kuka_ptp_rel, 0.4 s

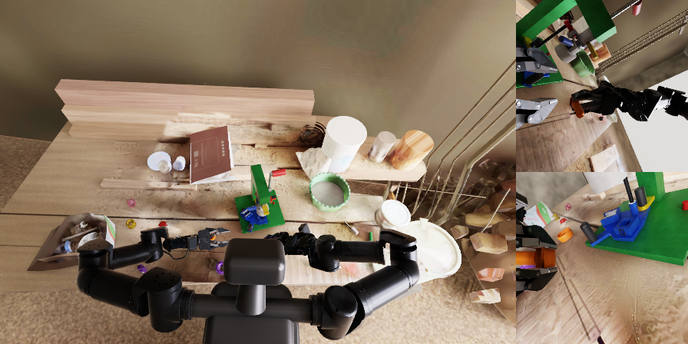R joints 108 -117 -65 -130 -175 -11 -12, 312 -49 91, 22 73 -65, -65 -39 -65, 26. L joints -51 73 -101 -105 20 -43 -7, 312 119 148, 22 -96 -15, -88 -13 -45, 36. Camera -110 -7 1276, 56 0 -83, 4 -100 2

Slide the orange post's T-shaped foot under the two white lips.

R: PTP_REL {A1 15.01, A2 -1.41, A3 -11.46, A4 1.90, A5 -3.53, A6 -0.46, A7 11.94}
R: GRIP(11.9)
